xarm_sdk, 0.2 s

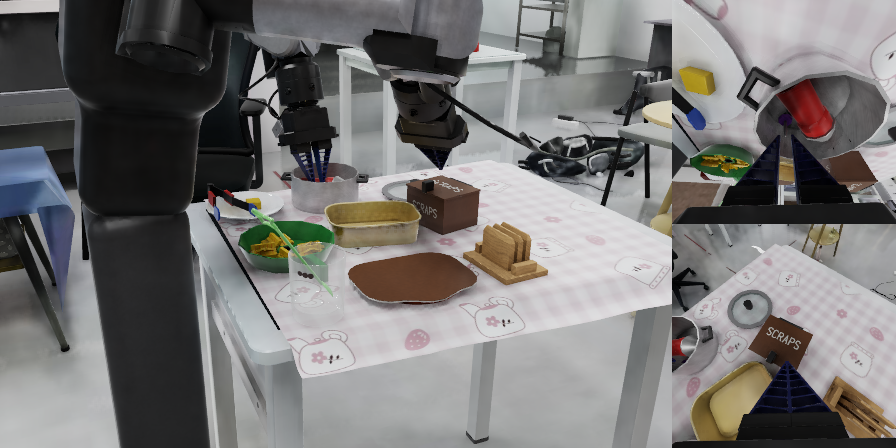R 479 12 132, 48 43 -76, 67 -74 1, 0. L 317 214 59, 5 -26 -97, 98 20 0, 18. Camera -142 -1011 495, 35 86 -37, 93 -38 -1
right.set_servo_cartesian([479.4, 12.1, 131.9, 179.5, -40.3, 42.2])
right.set_gripper_position(0)
left.set_servo_cartesian([317.2, 214.1, 58.7, -179.7, 15.1, 101.7])
left.set_gripper_position(149)

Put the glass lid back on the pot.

right.set_servo_cartesian([479.4, 12.1, 131.8, 179.6, -40.3, 42.2])
left.set_servo_cartesian([317.2, 213.9, 58.4, -179.7, 15.1, 101.8])
left.set_gripper_position(163)
